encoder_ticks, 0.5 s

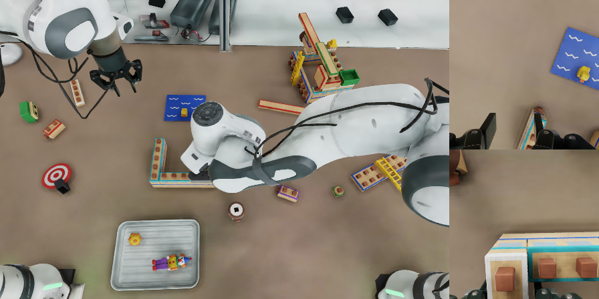R joints 40 42 19 -98 -20 137 -111, 369 38 44, 2 1 -100, -2 100 1, 43. L joints 6 11 -31 -113 8 122 -49, 542 300 245, 0 0 -100, 35 -94 0, 44. Camera 11 -1 904, 45 0 -89, 2 -100 1
2502,2520,2262,935,1818,3606,785,43,2112,2178,1690,759,2139,3440,1489,44

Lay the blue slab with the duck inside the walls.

2502,2513,2262,933,1817,3600,783,44,2112,2178,1690,759,2139,3440,1489,44
